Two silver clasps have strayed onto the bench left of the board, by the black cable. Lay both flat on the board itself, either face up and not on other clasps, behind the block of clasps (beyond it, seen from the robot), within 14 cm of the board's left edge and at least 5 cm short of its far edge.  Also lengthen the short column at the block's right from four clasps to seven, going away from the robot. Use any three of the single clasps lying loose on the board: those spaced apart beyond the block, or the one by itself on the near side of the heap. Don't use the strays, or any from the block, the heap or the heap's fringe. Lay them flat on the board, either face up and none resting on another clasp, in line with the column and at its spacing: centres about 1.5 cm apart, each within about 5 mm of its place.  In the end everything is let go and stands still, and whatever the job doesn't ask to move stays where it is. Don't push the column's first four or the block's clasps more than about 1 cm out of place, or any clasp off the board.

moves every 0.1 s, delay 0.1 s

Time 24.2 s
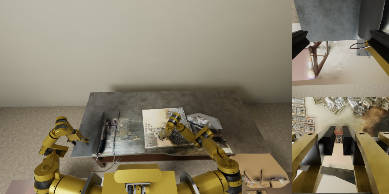C548 R539800392495598521597500522012e597743359 L371781369501600500600499499092e334734342

R499487501
R499488501
R499490501
R499494500
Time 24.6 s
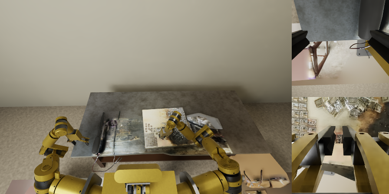C548 R539796393496598521598500522012e596741360 L371781369501600500600499499092e334734342

R499498500
hold
hold
R500497500500498500490
R500494500501497500490
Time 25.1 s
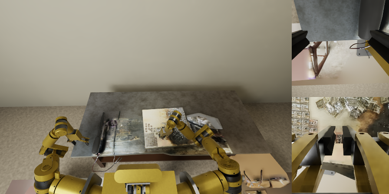C548 R539795393495598521597500523012e596740361 L371781369501600500600499499092e334734342

R497492503503491501490
R494492504504485501490
R494494506505481502490
R492495507506477503490
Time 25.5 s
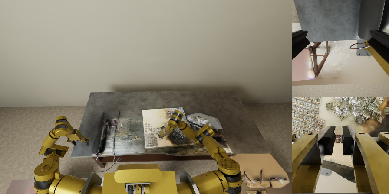C548 R536792393489597523592501540012e599739362 L371781369501600500600499499092e334734342

R494497508506476503490
R494499507506476503490
R495500506505477504490
R496501506504477505490e537495498
